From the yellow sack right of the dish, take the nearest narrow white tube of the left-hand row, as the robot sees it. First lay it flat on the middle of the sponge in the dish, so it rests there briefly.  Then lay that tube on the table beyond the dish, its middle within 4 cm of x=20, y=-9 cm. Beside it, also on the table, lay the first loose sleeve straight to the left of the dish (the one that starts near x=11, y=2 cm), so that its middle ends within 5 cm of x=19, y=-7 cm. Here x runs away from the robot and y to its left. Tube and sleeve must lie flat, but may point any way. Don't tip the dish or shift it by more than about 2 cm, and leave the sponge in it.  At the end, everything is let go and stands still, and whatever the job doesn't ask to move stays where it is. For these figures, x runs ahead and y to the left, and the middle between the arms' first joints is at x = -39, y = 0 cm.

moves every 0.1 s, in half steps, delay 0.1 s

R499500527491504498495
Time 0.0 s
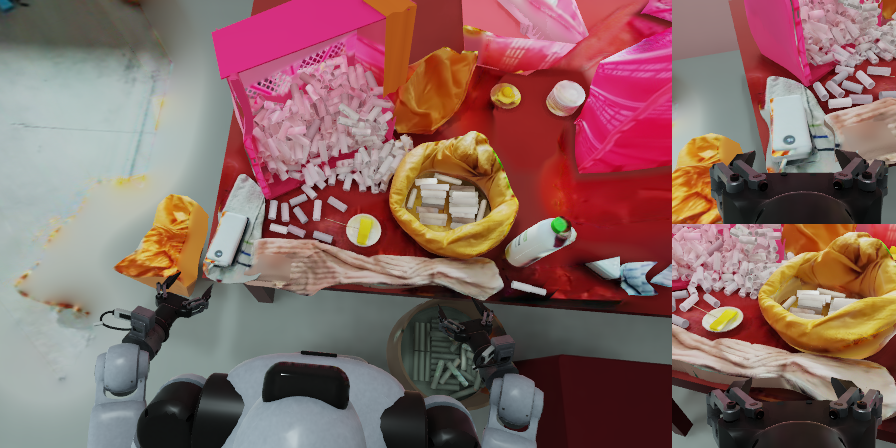C570 R576786304481562576597501524090e570737163 L412781318525561575595501467090e404732171

R498498552483506498495
R487486576483504498500e753394585
R485502566474502495500e763356630
R487508566470504496500e716378669
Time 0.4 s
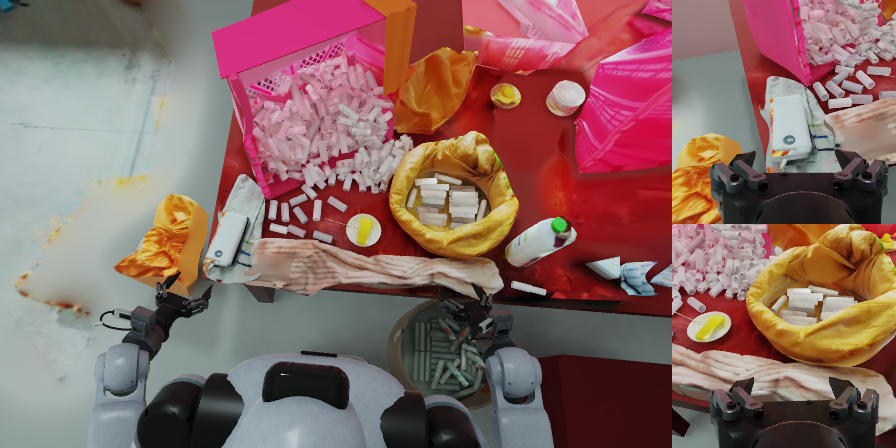C570 R576784317486571569599503517086e596728176 L412781318525561575595501467090e404732171

R493506541480502495500e626418621
R498500546484502494500e584444620
R495502557479506498500
R500494577478506496500
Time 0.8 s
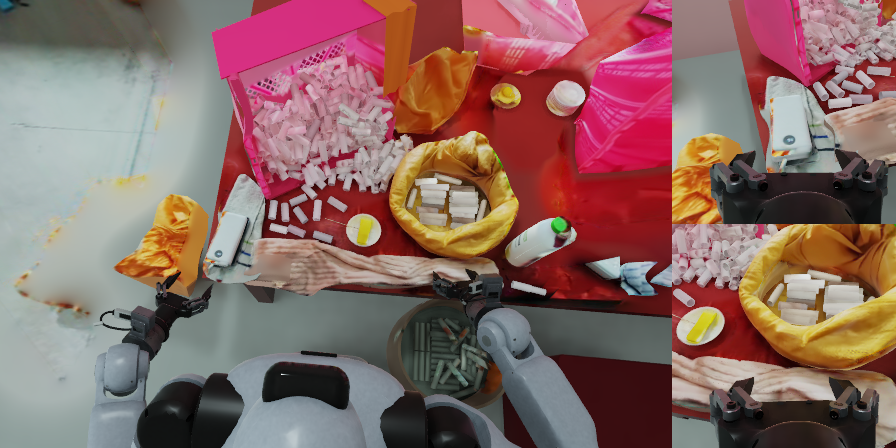C570 R573785329489582556599505512086e623705208 L412781318525561575595501467090e404732171

R505496548488504495500e544394625
R513498546488504493500
R498504554479506498500
R510496576477506492500
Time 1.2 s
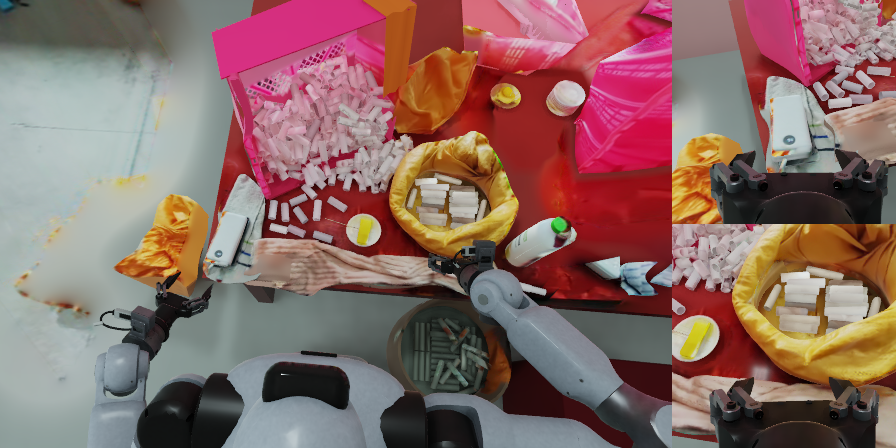C570 R572784338492588548600505509086e628685234 L412781318525561575595501467090e404732171

R506502546486504495500
R505500548487506497500
R499504556479508498500
R500494583480506495500
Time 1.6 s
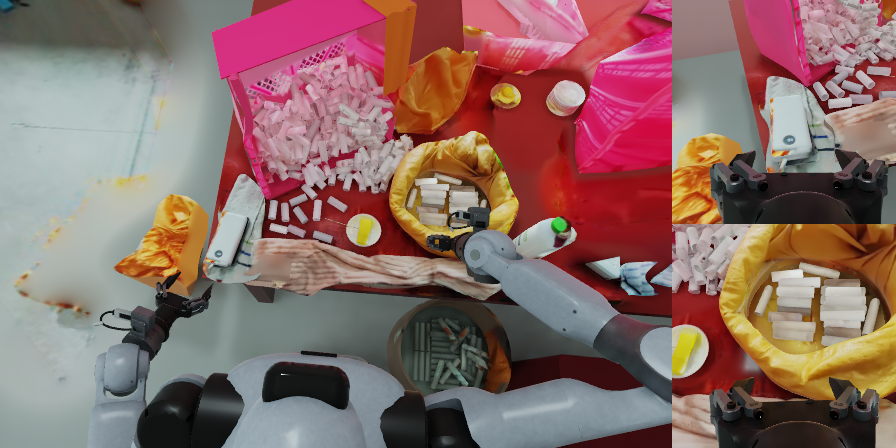C570 R572784348496593535600503504086e620666260 L412781318525561575595501467090e404732171

R502512576476508496500
R505526571476508496500e422478617
R504528567479506498500e424490603
R509518541487504497500
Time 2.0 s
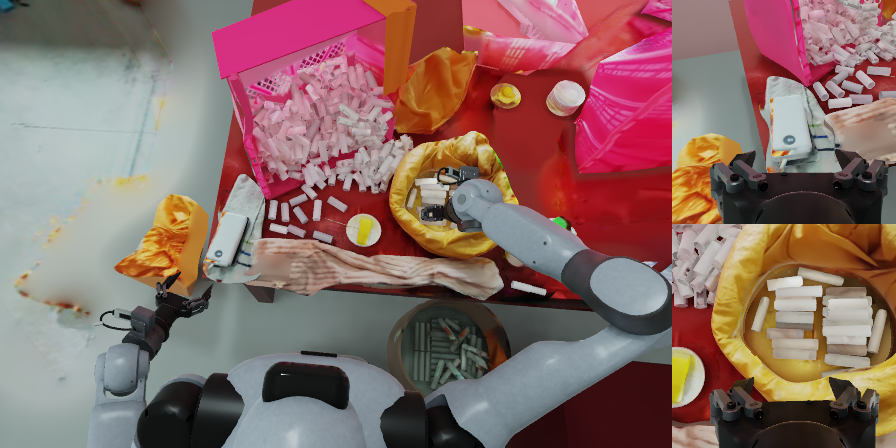C570 R571787362498598519600502499086e608660281 L412781318525561575595501467090e404732171

R509524525493504498500
R501534512492502500500
R499536511492502500500
R501528512494502500500e472508533
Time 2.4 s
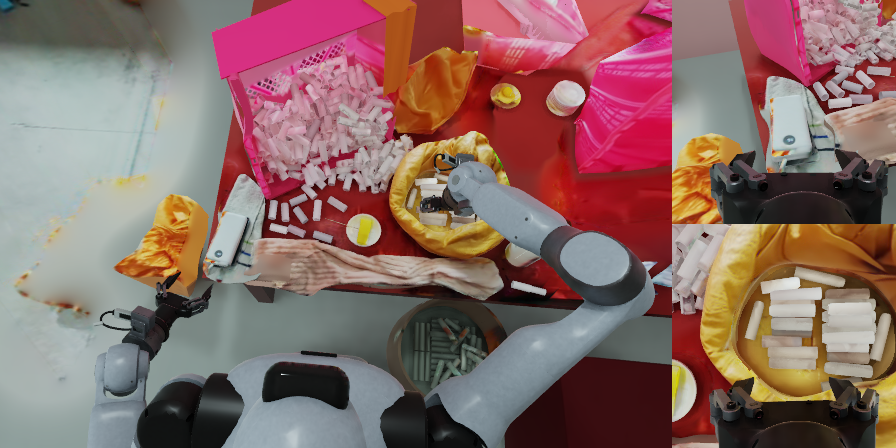C570 R572793366499599514600501497086e601662290 L412781318525561575595501467090e404732171

R498522509494502500500e472504528
R503514505
R504514501
R502514499496500501500
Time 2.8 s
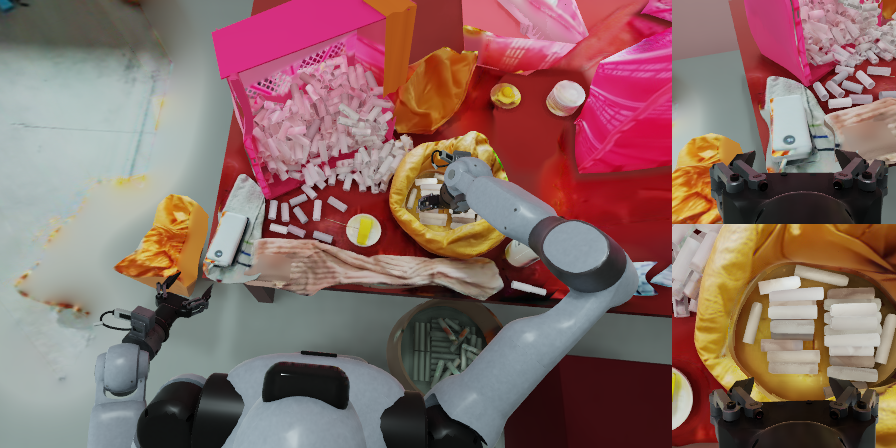C570 R572796367499599511600501496086e598664294 L412781318525561575595501467090e404732171

R500516500
R502514501
R500514500e487500512
R499512502e483498513
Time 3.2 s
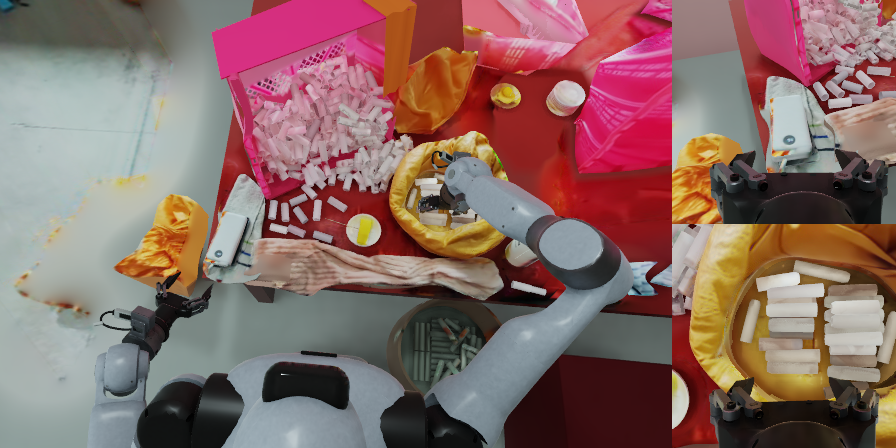C570 R572799367499600510600502497086e597664295 L412781318525561575595501467090e404732171

R502506501
hold
hold
hold
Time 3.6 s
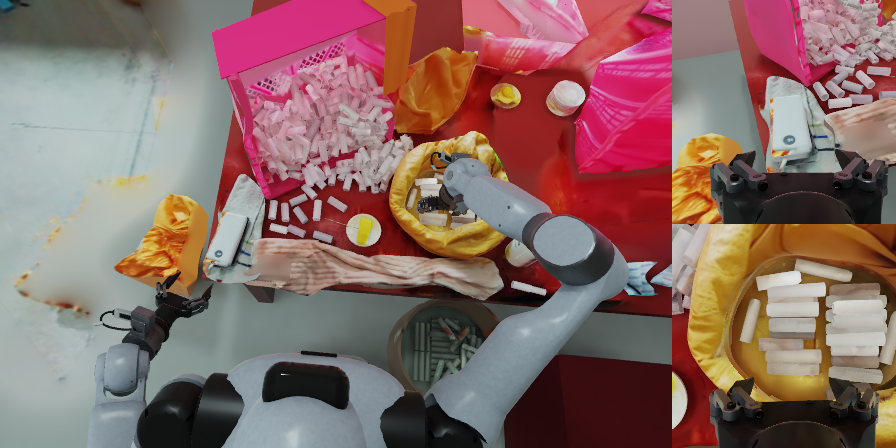C570 R572799367499600510600501497086e595665297 L412781318525561575595501467090e404732171

R502528501496502501500
R505550503494504500500
R507556496492504500500
R504532499
R502526501
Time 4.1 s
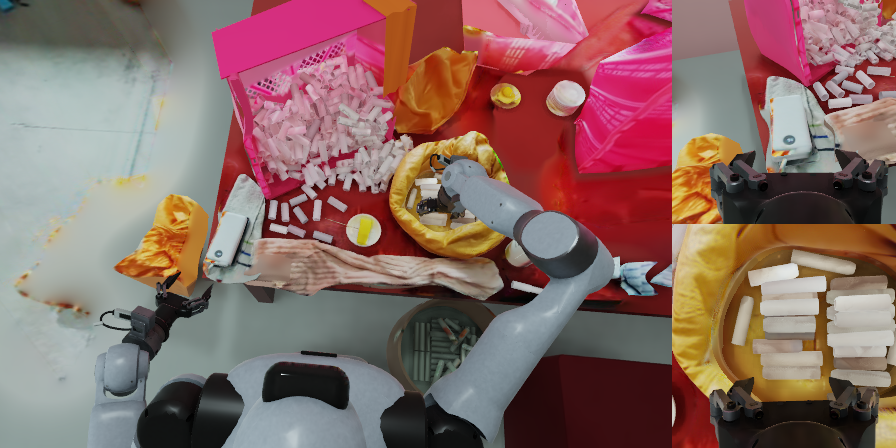C570 R573807368499600506600501494086e593670300 L412781318525561575595501467090e404732171

R498526501
R499528498
R500524500
R501520502
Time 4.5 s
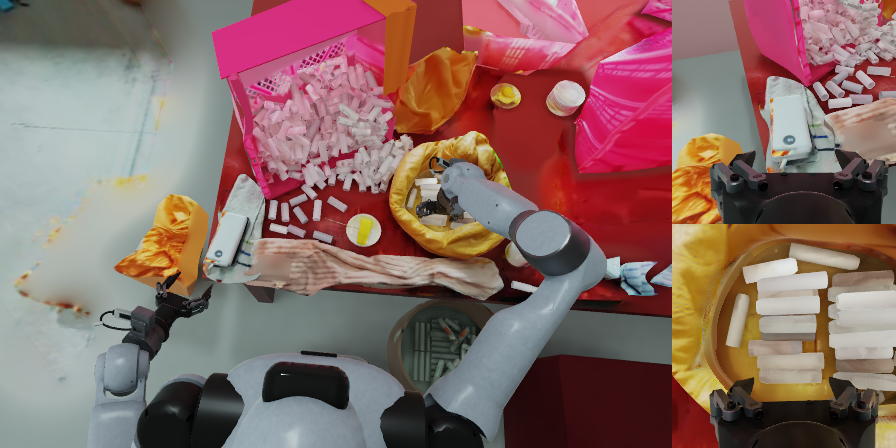C570 R573812368499600506600502494086e593673302 L412781318525561575595501467090e404732171

R500514500
R500510500
R498512501
R498514501
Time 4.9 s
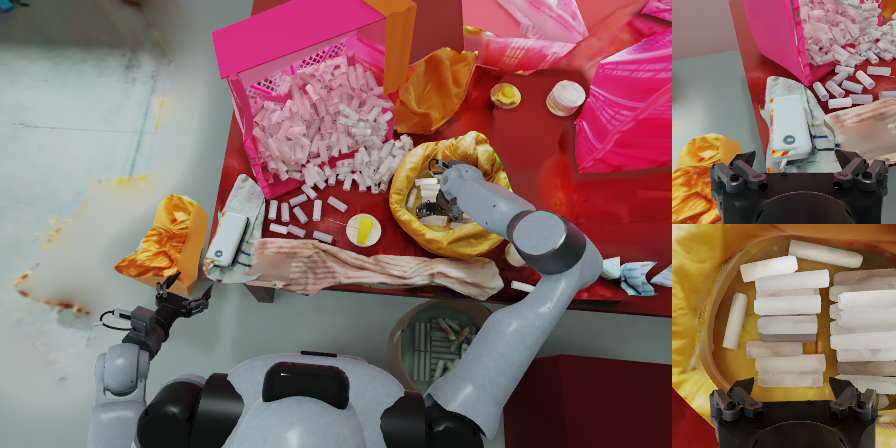C570 R573814368499600506600502494086e592675303 L412781318525561575595501467090e404732171

R498514501
R500510500
R500506500
hold
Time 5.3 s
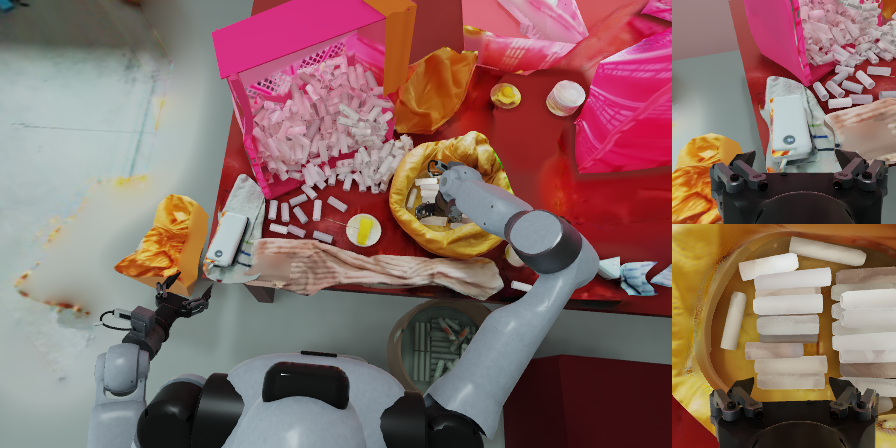C570 R573816368499600506600502494086e592676303 L412781318525561575595501467090e404732171

hold
hold
R498502501500498500479
R498502501500500500479
R499500498498500501485
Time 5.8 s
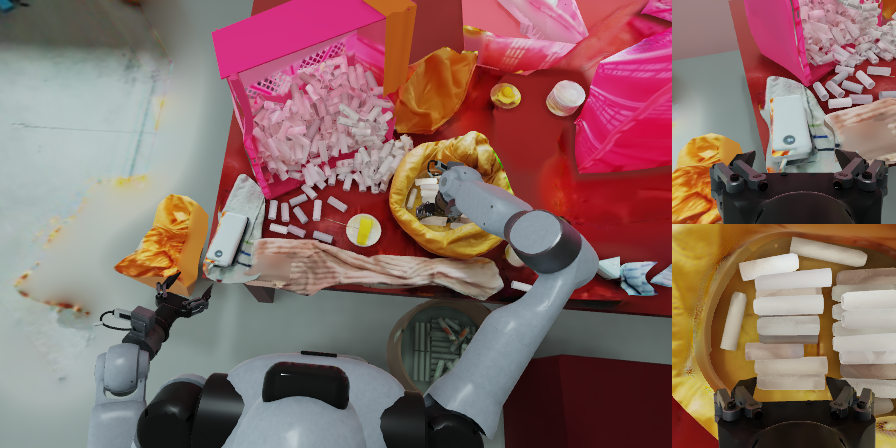C570 R573816368499600506600502494075e592676303 L412781318525561575595501467090e404732171

R499500498498500501490
R500500500500500500490
R500500500500500500490
hold
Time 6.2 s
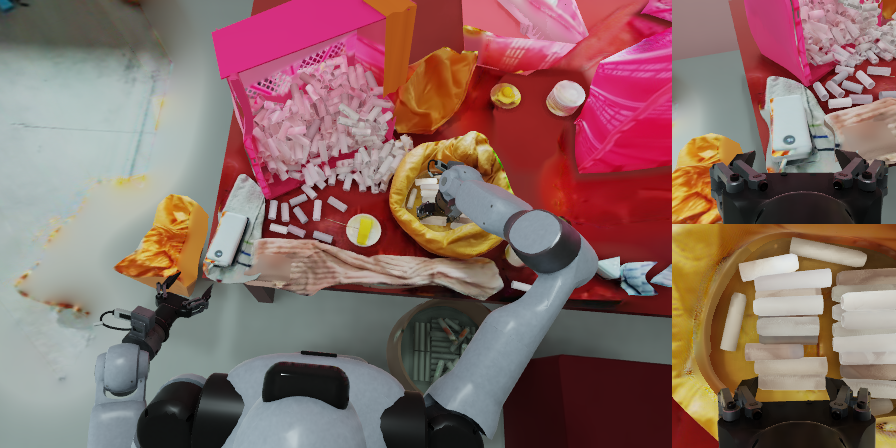C570 R573816368499600506600502494075e592675303 L412781318525561575595501467090e404732171

hold
R499476496502500499490
R499450496506500498490
R499418498512500499490
R497402495512500499490
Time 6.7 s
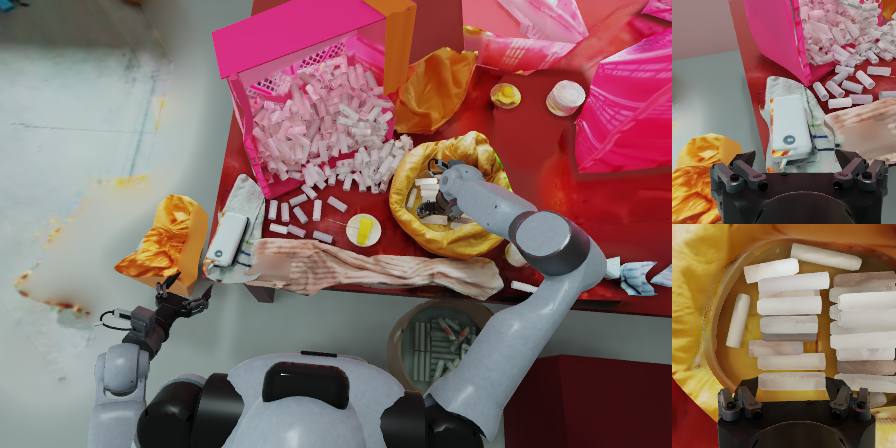C570 R573807368500600510600501495075e594670300 L412781318525561575595501467090e404732171

R470408489510500499490
R443422489510500499490
R425456485e501478487
R422482488e493500506
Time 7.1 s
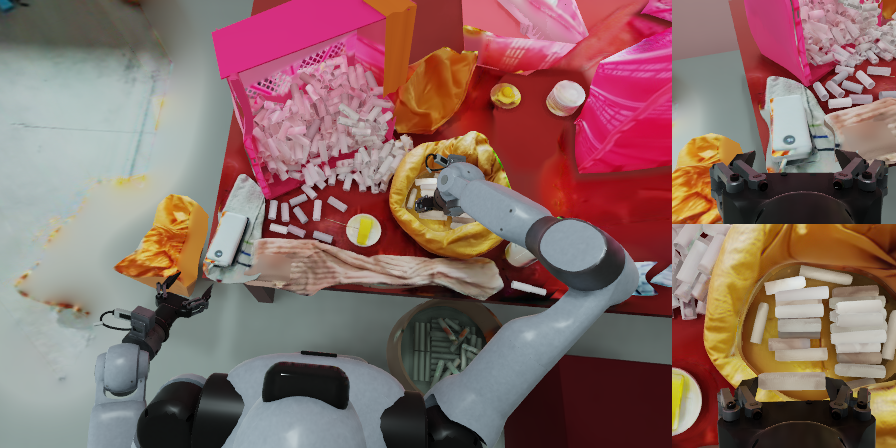C570 R565792366501599516600500494075e595660294 L412781318525561575595501467090e404732171

R427498491
R431502490
R429500490498500501490
R431500490e504536514
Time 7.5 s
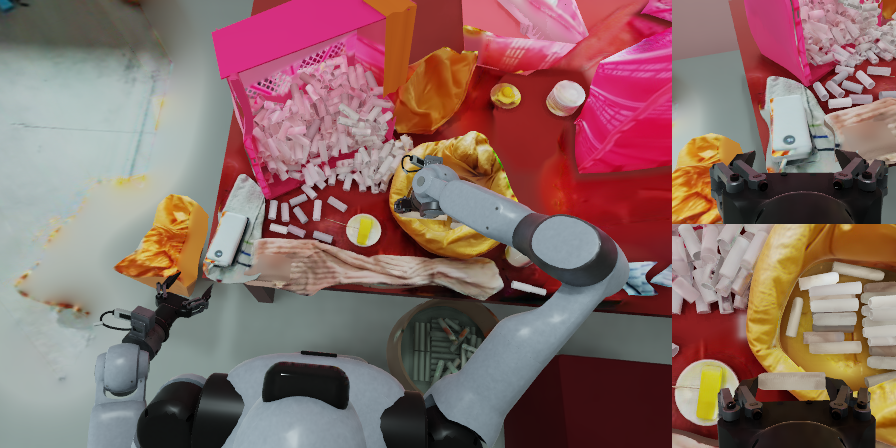C570 R550792364501599515600500494075e593662297 L412781318525561575595501467090e404732171

R429500492e522560511
R423502490
R425502491
R431514490e497558519
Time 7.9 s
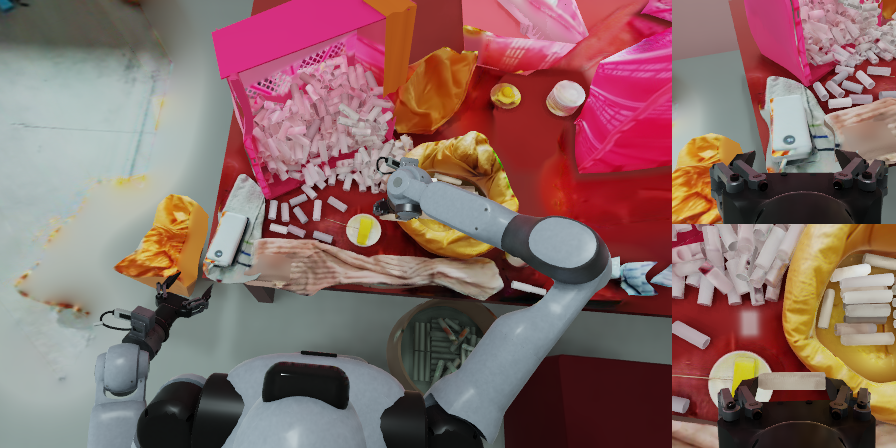C570 R537792363501599515600500494075e594671300 L412781318525561575595501467090e404732171

R433528491499498502490e488556524
R442532491
R466518499
R484518500e503546505
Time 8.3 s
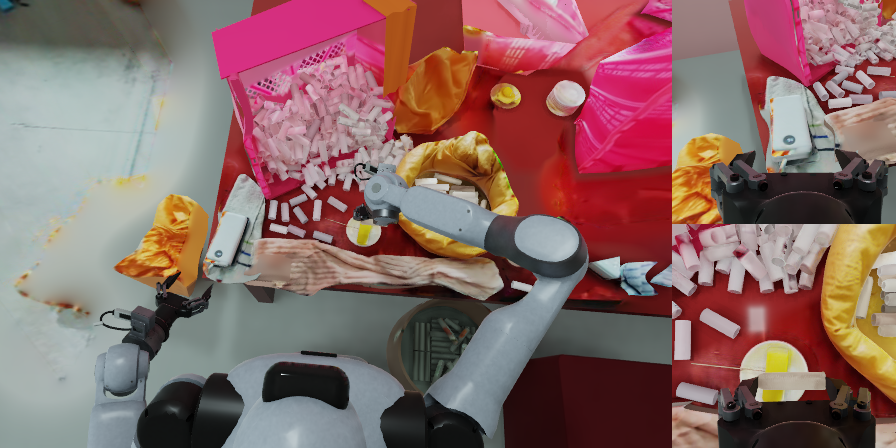C570 R525797361500599515600501496075e592682304 L412781318525561575595501467090e404732171

R488526501e509560502
R485530498
R488522501
R490516503e502540499
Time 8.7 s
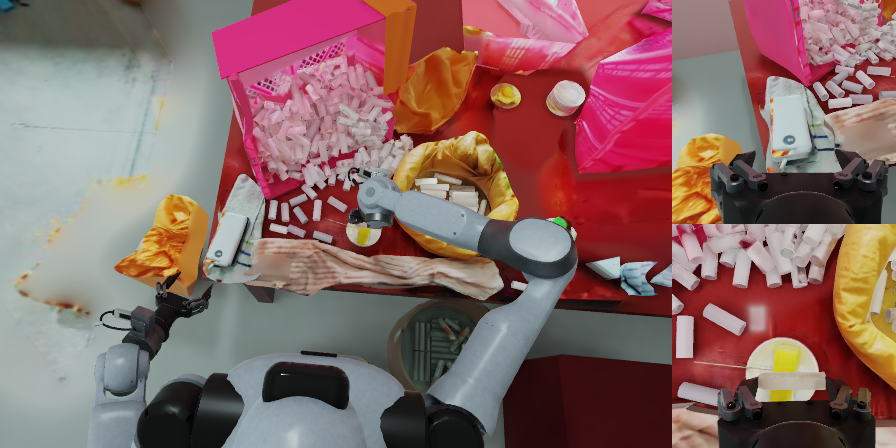C570 R523802360500599514600501495075e592689305 L412781318525561575595501467090e404732171

R494512502e509546495
R496512499
R499510502
R499510502
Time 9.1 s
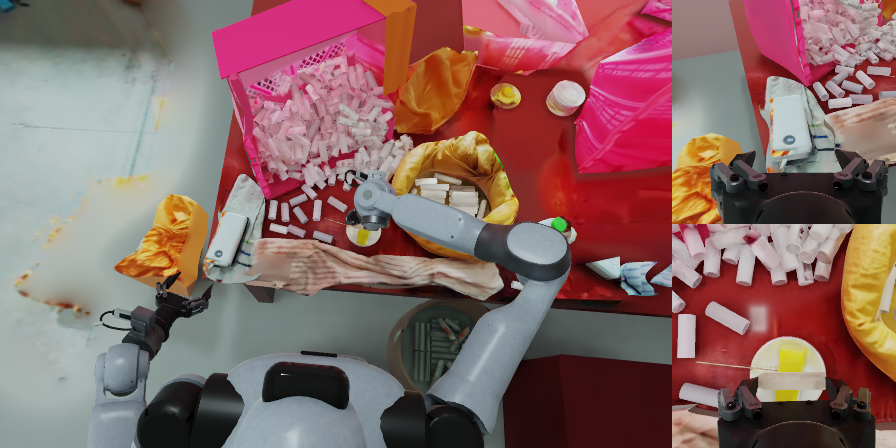C570 R522804360500599514600501495075e592694305 L412781318525561575595501467090e404732171

R496510501e501526498
R496510501e501528498
R498508501
R503504503
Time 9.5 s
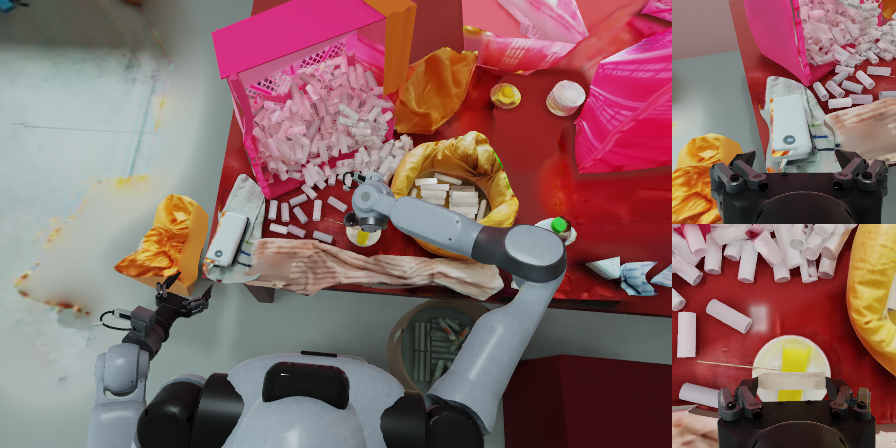C570 R521806360499599514600501495075e592697305 L412781318525561575595501467090e404732171

R503500503
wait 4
R502508501
R502514501
R501518498
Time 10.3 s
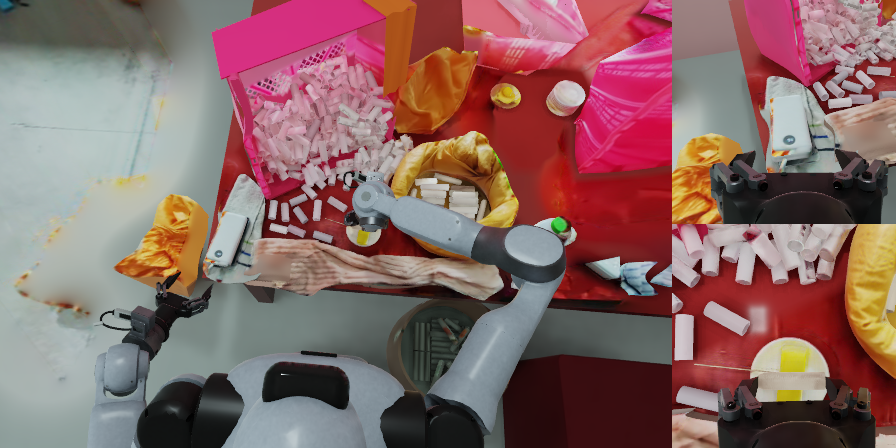C570 R521808361500599515600501495075e592698305 L412781318525561575595501467090e404732171

R501516498
R502514499
R500514500
R500514500
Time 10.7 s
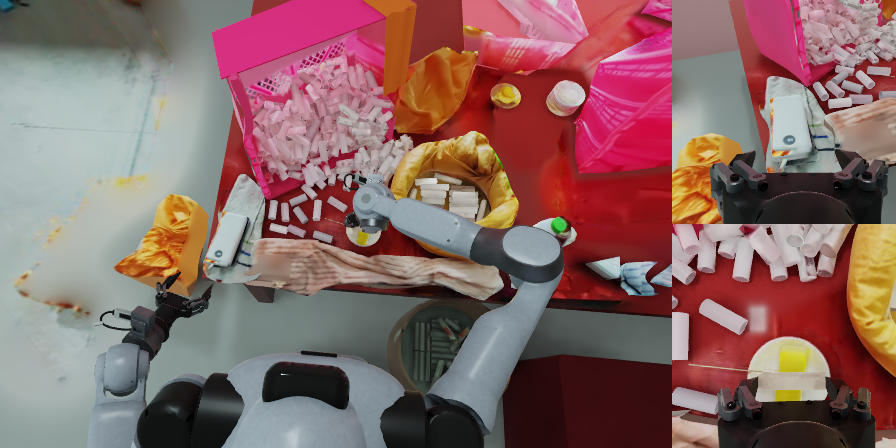C570 R522810361500599515600501495075e592700305 L412781318525561575595501467090e404732171

R499512498
R502506499
hold
hold
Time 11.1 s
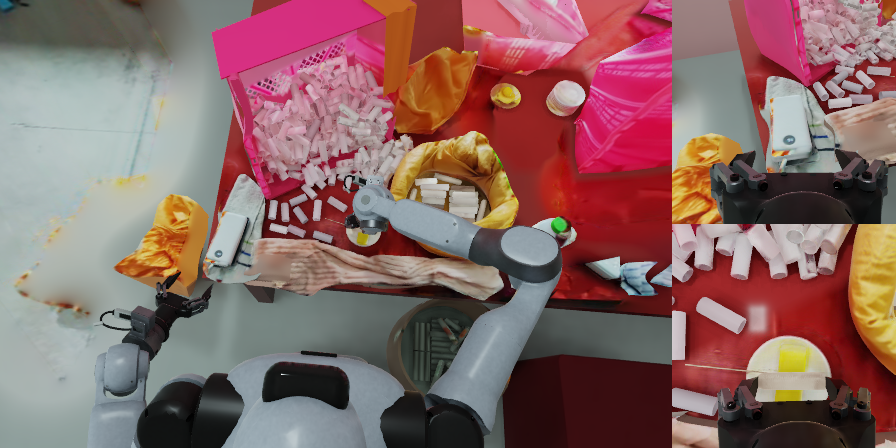C570 R522811360500599515600501495075e592700305 L412781318525561575595501467090e404732171

hold
R500502500500502500514
R500500500500502500511
R499500498500500500509
hold
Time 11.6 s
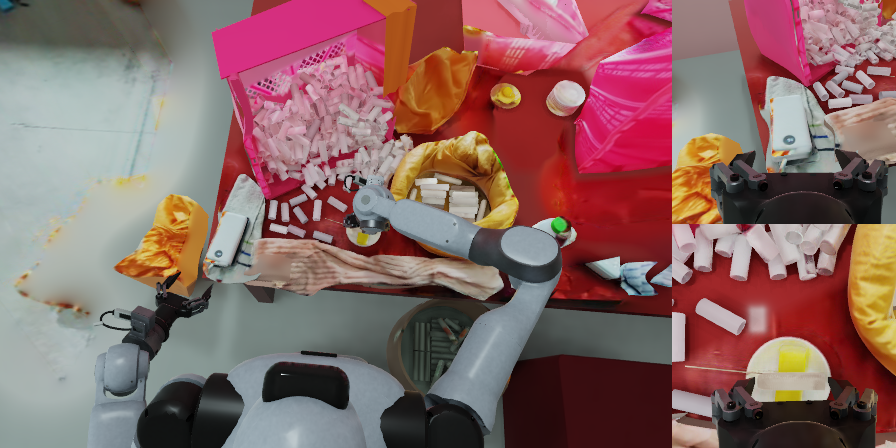C570 R522811361500599515600501495085e592700305 L412781318525561575595501467090e404732171

hold
hold
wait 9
R500500500500500500479
R500500500500500500479
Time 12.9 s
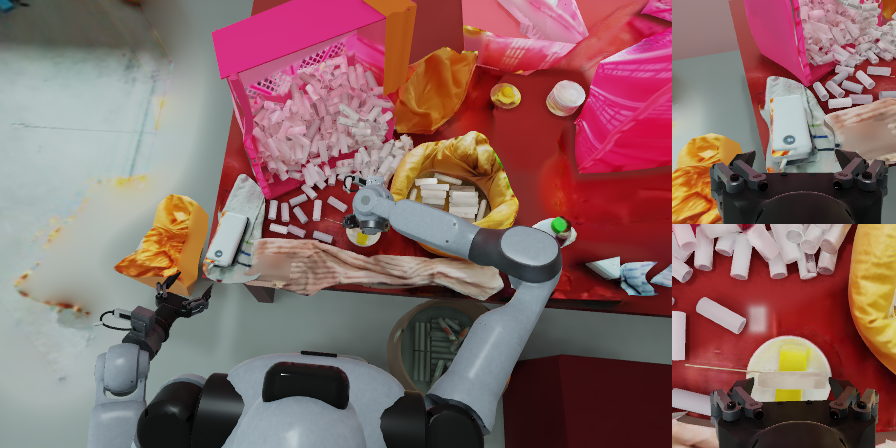C570 R522811360500599515600501495080e592700305 L412781318525561575595501467090e404732171

R500500500500500500485
R500500500500500500490
R500500500500500500490
R500500500500500500490
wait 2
R495474505
R492448510
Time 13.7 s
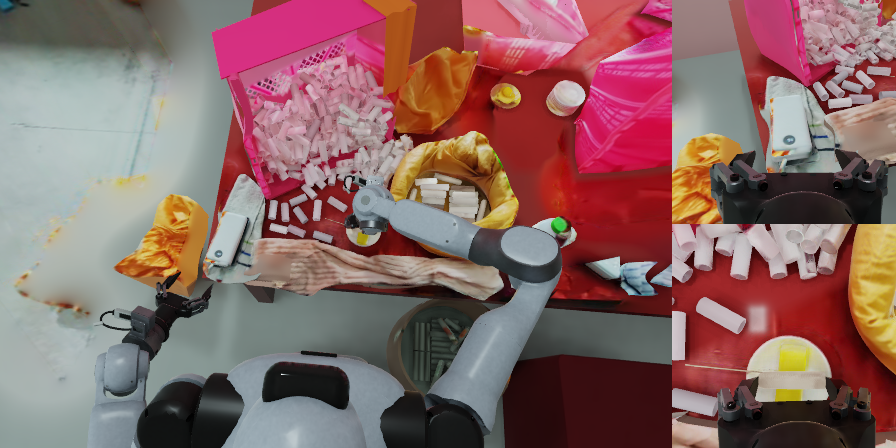C570 R522810360500599514600500494075e591699305 L412781318525561575595501467090e404732171

R493448541
R499468565
R505482573500500500490
R506496577
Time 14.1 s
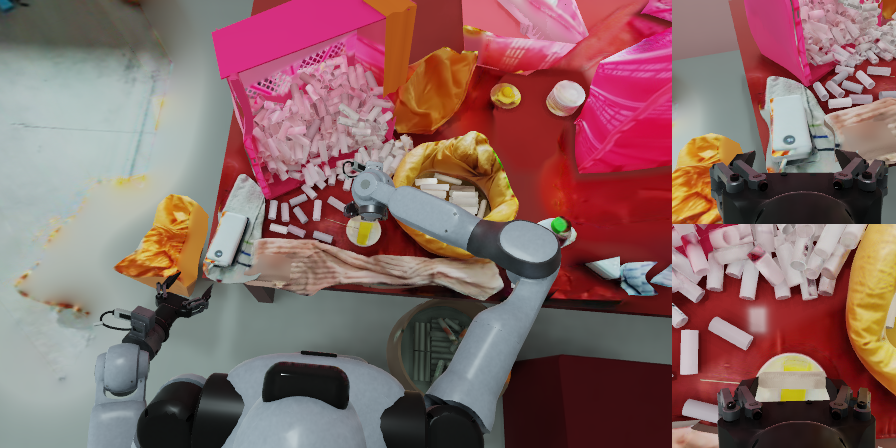C570 R521803369500599514600501496075e588697307 L412781318525561575595501467090e404732171

R508510576501498502490
R511518570e467522517
R510514543
R504522524
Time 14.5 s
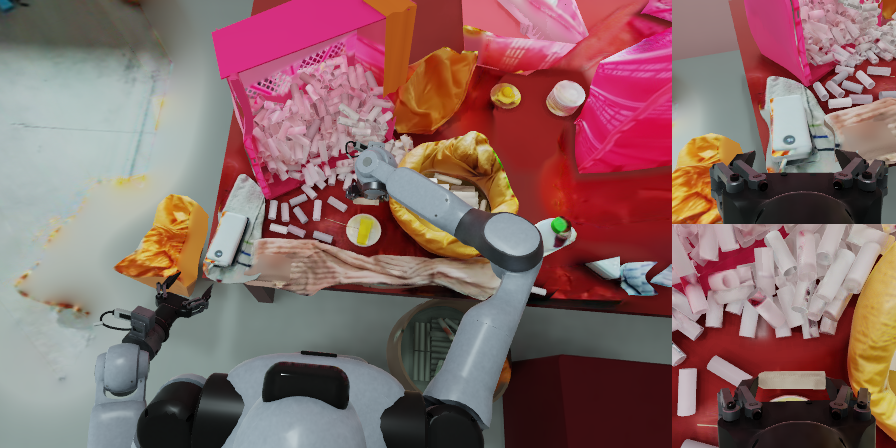C570 R523805381499599514600501496075e583699310 L412781318525561575595501467090e404732171

R502532514
R505536511
R505528509
R504522507
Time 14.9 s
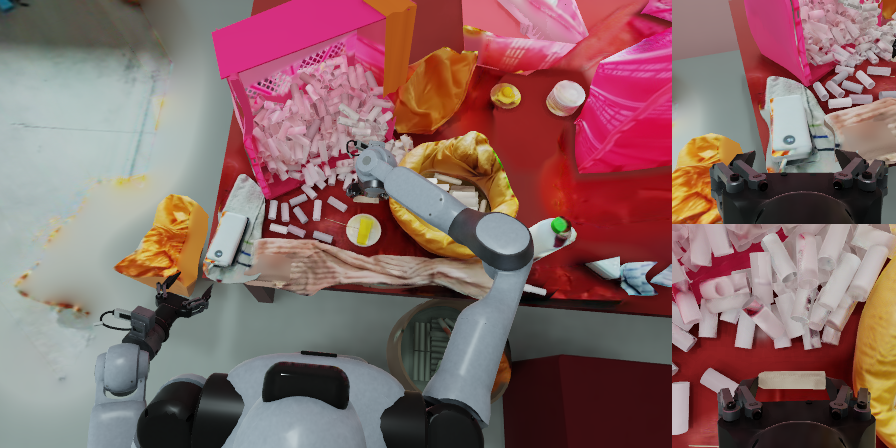C570 R523811384499599514600502496075e580702311 L412781318525561575595501467090e404732171

R501514504e487494506
R501514502e489490507
R503508505
R503508505
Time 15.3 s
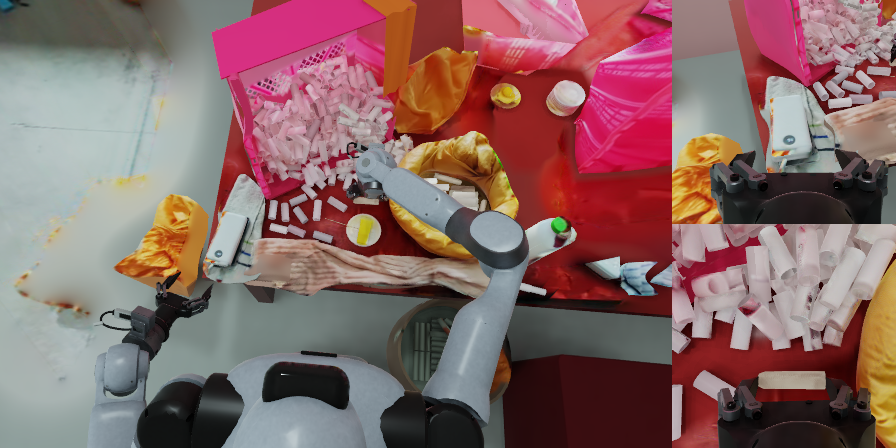C570 R523814384499599514600502496075e579702312 L412781318525561575595501467090e404732171

R501510504
R501514502
R501514502
R501508502
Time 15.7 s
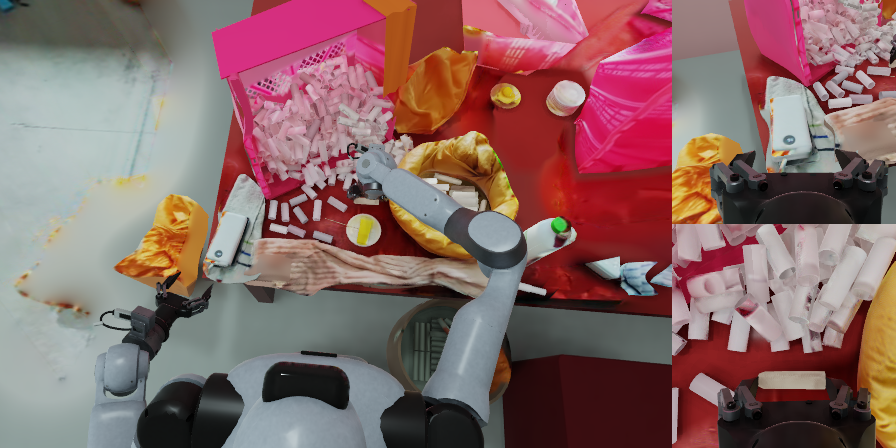C570 R524816384499599514600502496075e578703312 L412781318525561575595501467090e404732171

hold
hold
hold
R499500502502500499514
R499500502502500499511
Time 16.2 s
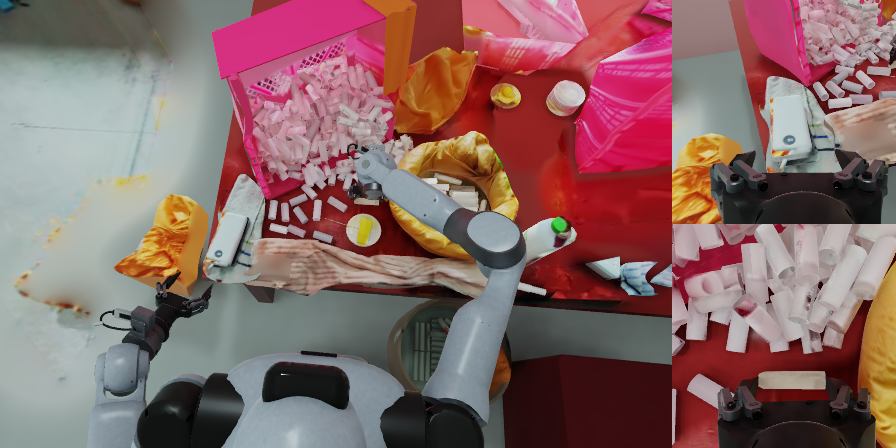C570 R524816385499599515600501496076e578703312 L412781318525561575595501467090e404732171

R499500498500500500509
hold
hold
hold
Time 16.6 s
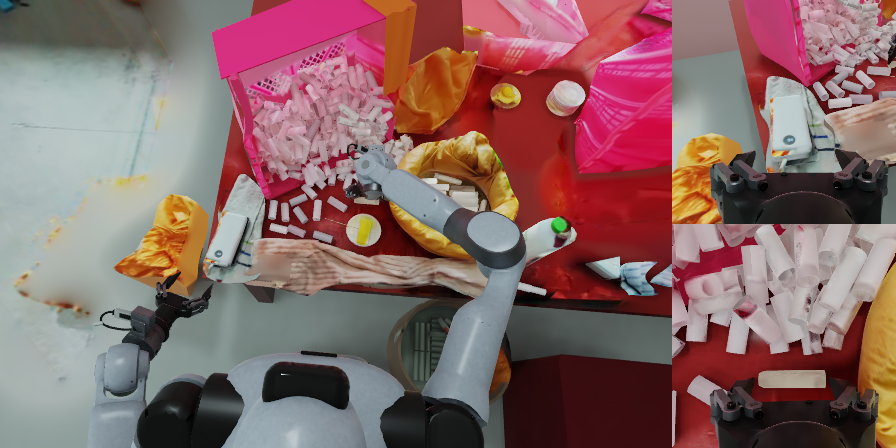C570 R523816385499599515600501496085e579702312 L412781318525561575595501467090e404732171

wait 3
R501476498
R500452494
R488422487
R475408476500502500500
R455436464500506500500
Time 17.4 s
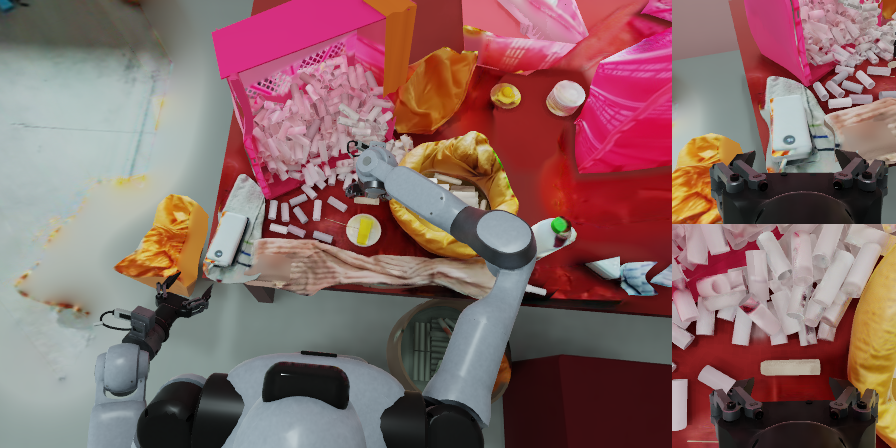C570 R522804380500599513600501495085e581698311 L412781318525561575595501467090e404732171

R443470459501508502500
R444492455498508501500e496526501
R443496457498508501500e494540502
R436502453499510502500
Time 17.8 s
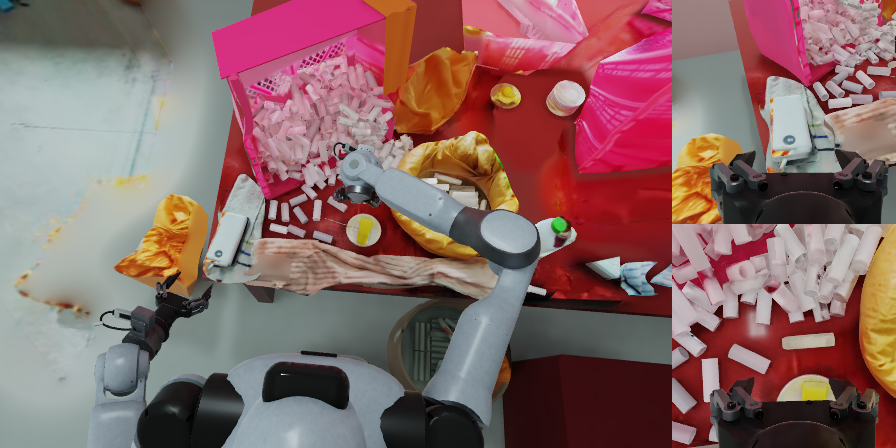C570 R513800373501599513599500487085e580698312 L412781318525561575595501467090e404732171

R440504454499508502500
R440504456499508502500
R445504457498508501500e479534506
R445504457498508501500e478538504
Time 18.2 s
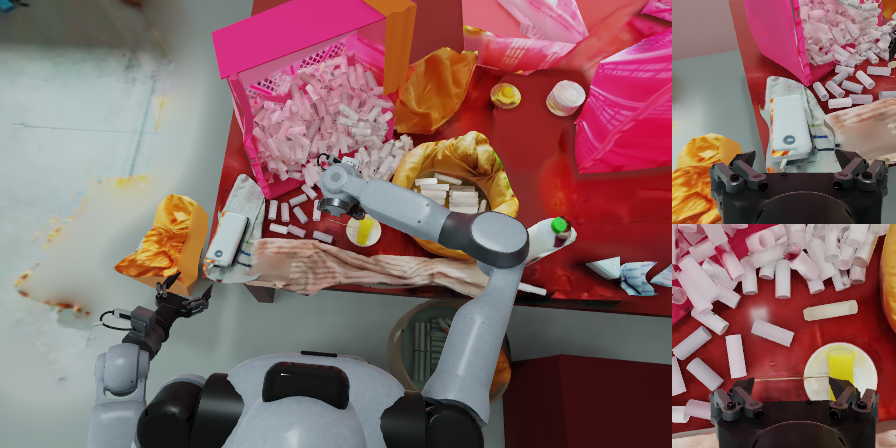C570 R500801363502599512598501479085e577703313 L412781318525561575595501467090e404732171

R462502473
R472500481500502500500
R474500482500504500500
R470502479500504500500
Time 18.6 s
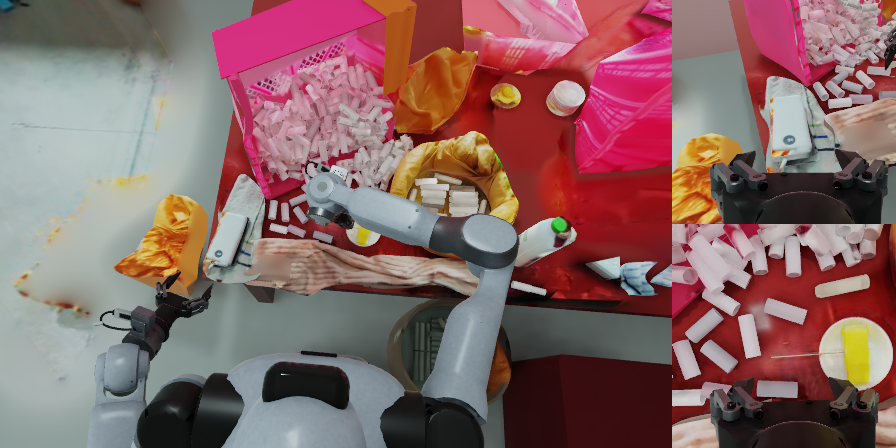C570 R495802359502599512597501476085e574706314 L412781318525561575595501467090e404732171

R476502482
R481502484498502501500
R487500491
R490500494
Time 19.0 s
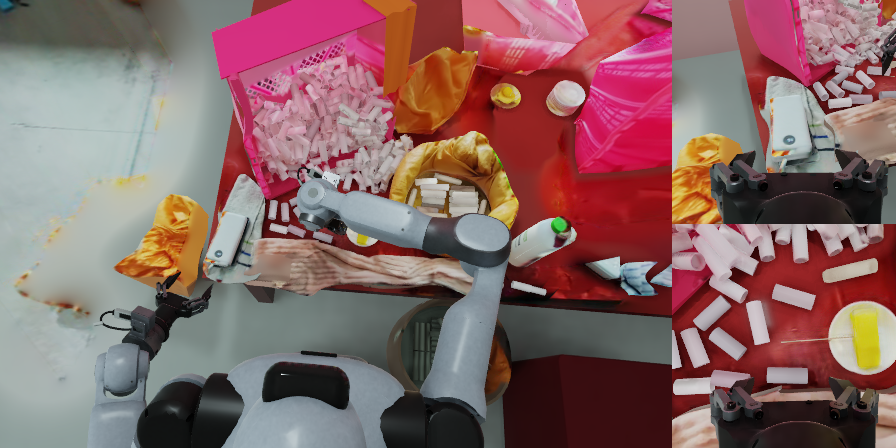C570 R491802356502599511597501475085e572707314 L412781318525561575595501467090e404732171

R490500494501502502500e498512499
R490500492e496514499
R490500492500502500500
R490500494
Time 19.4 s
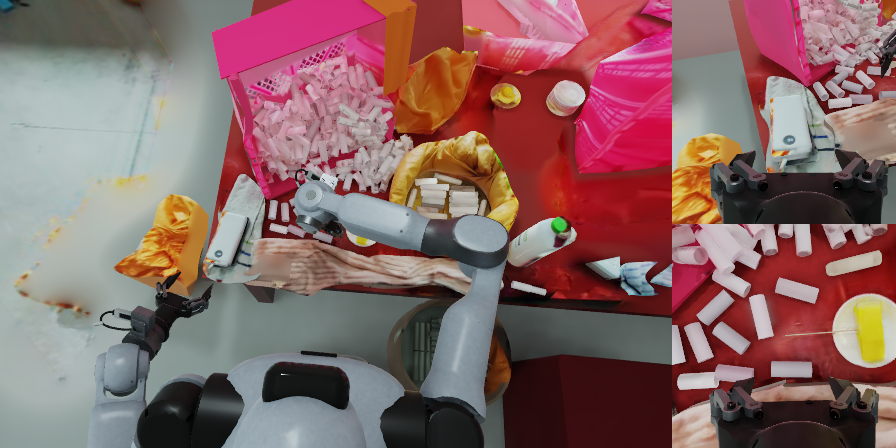C570 R490802355502599511596501473085e571709314 L412781318525561575595501467090e404732171

R491500496
R496500499
hold
hold
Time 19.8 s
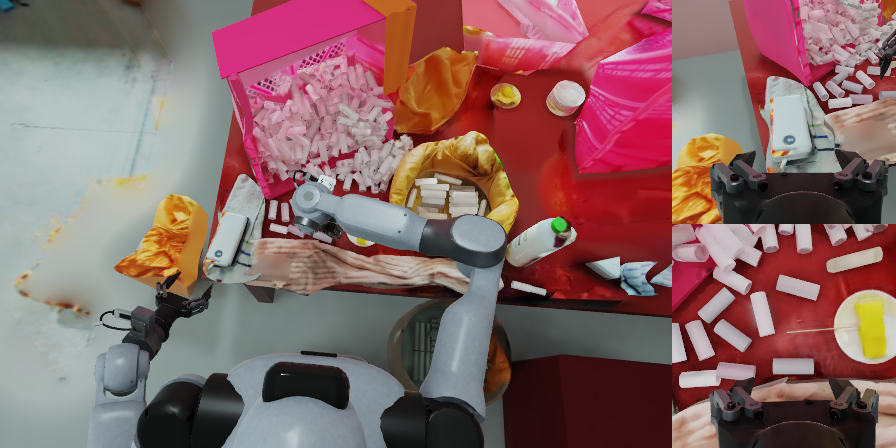C570 R489802354502599511596501473085e570709314 L412781318525561575595501467090e404732171

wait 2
R502522501500502500480
R507542502500502500480
R511548501500500500486
R509528502
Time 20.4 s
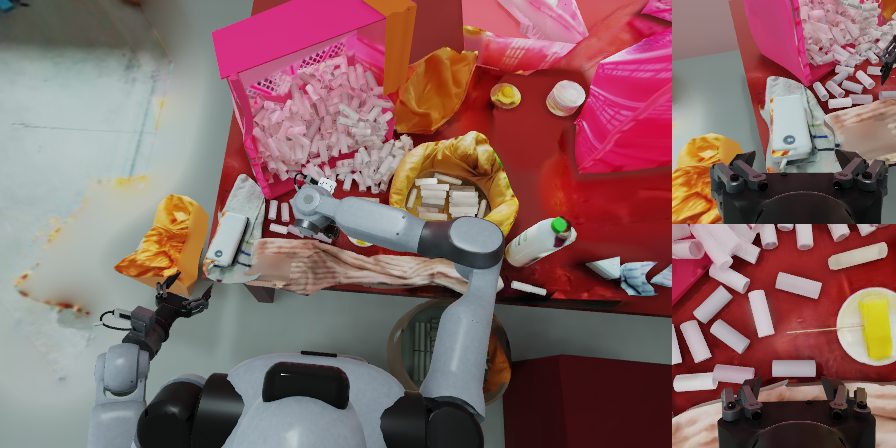C570 R489808354502599511596501473067e570711314 L412781318525561575595501467090e404732171

R507522502
R506524507
R505526505
R503520503
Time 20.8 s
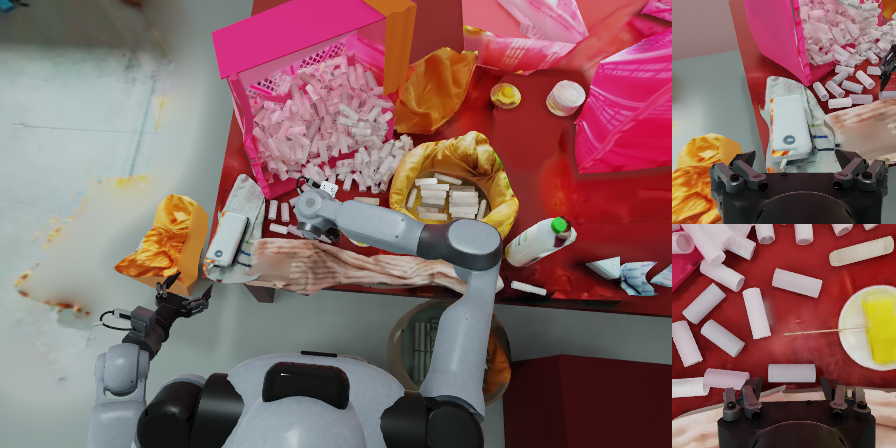C570 R490812355502599511596501472067e570713313 L412781318525561575595501467090e404732171

R501516502
R501512502
R501510502
R501512502
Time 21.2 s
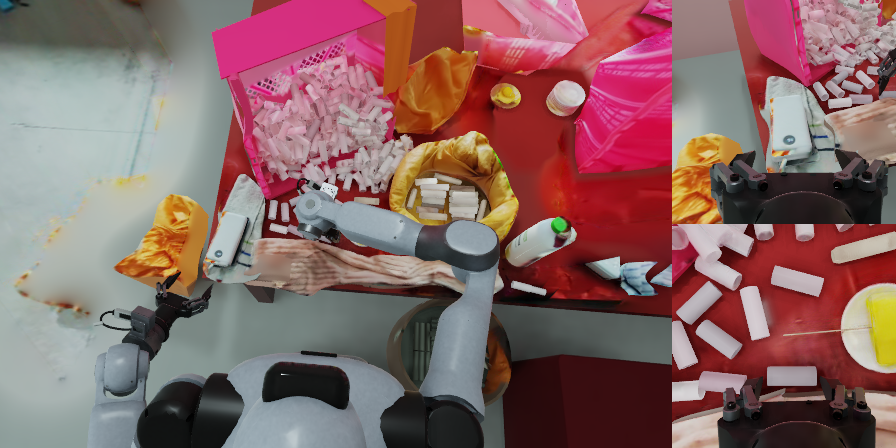C570 R490815355502599511596501472067e569715313 L412781318525561575595501467090e404732171

R502514501
R502514501
R502508501
hold
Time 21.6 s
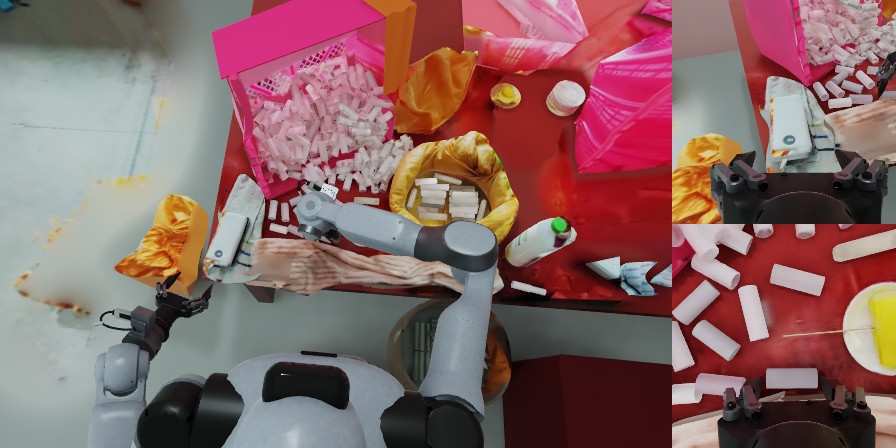C570 R490817355502599511596501472067e569716313 L412781318525561575595501467090e404732171

hold
hold
R501502502500500500480
R501500502500500500480
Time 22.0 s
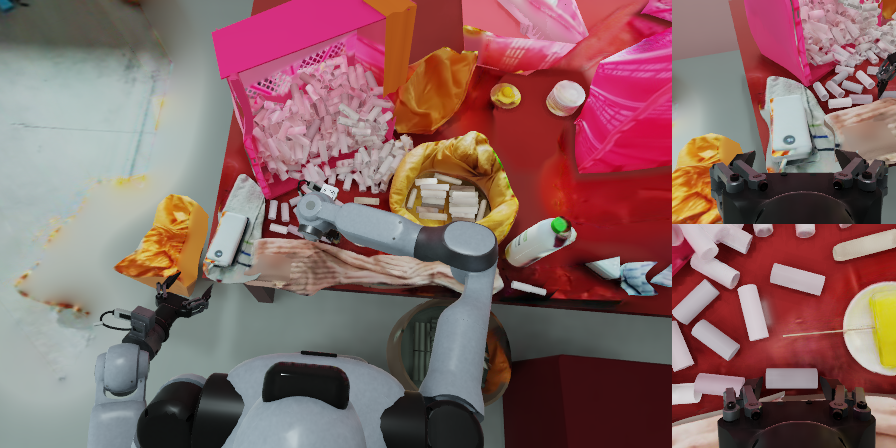C570 R491817355502599511596501472061e569716313 L412781318525561575595501467090e404732171

R500500500500500500486
R500500500500500500491
R500500500500500500491
R500500500500500500491
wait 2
R500474500
R500448500
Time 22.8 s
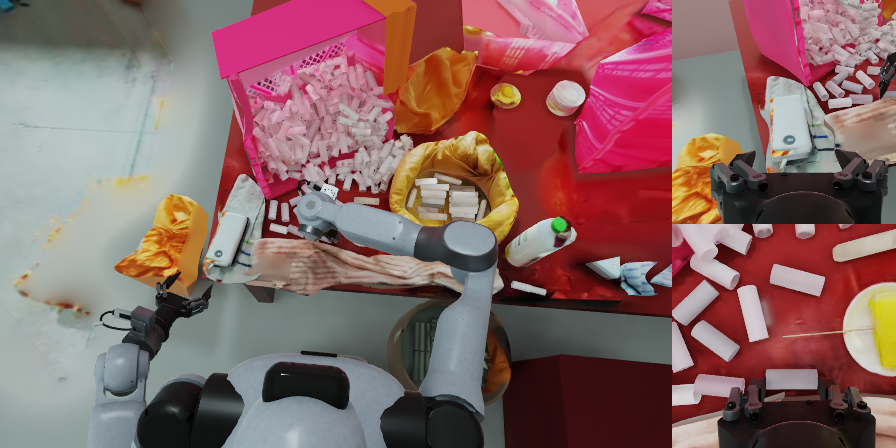C570 R491816355502599511596501473056e570714313 L412781318525561575595501467090e404732171

R517422518500494500490
R536412534500488500490
R554442546502490499490
R556474547502490501490
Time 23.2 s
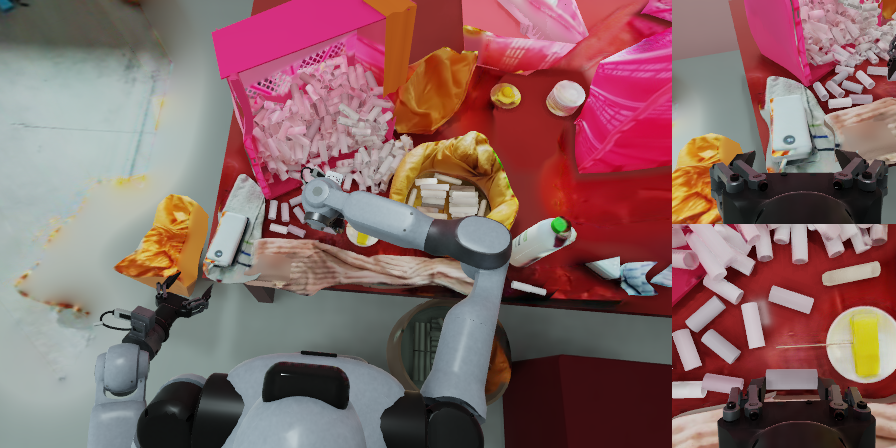C570 R496802360501599511598501479056e574708313 L412781318525561575595501467090e404732171

R560496544500490500490
R565496549500492500490
R563496549502490499490
R566496551502490499490
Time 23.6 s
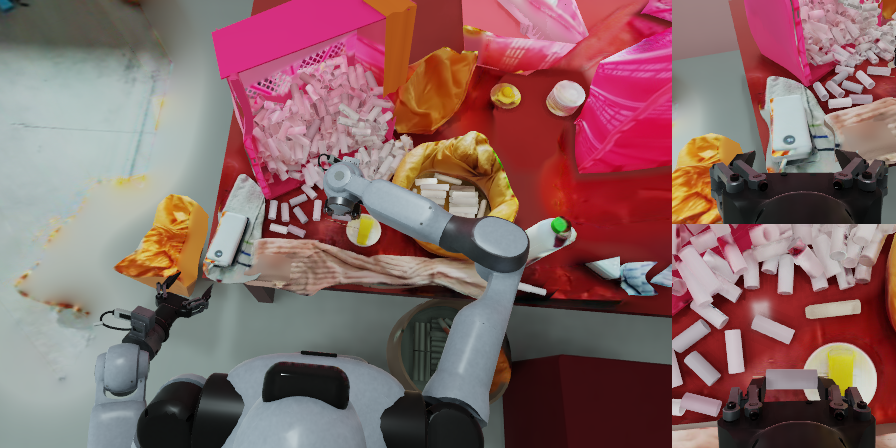C570 R508802368500599511599501488056e580706311 L412781318525561575595501467090e404732171

R560508546500492500490
R558522544500492500490
R554528539502494499490
R535518522e502488501
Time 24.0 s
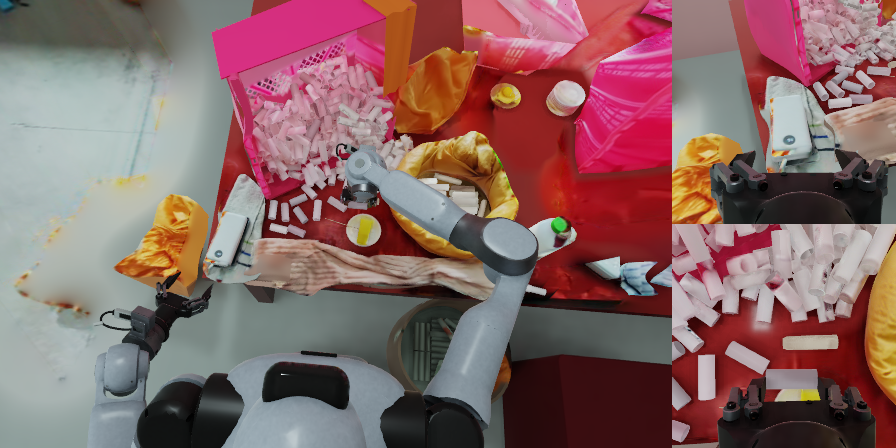C570 R518805377499599511600502495056e583705310 L412781318525561575595501467090e404732171

R517524508499500498490e493486506
R505528505
R505530503
R504528501
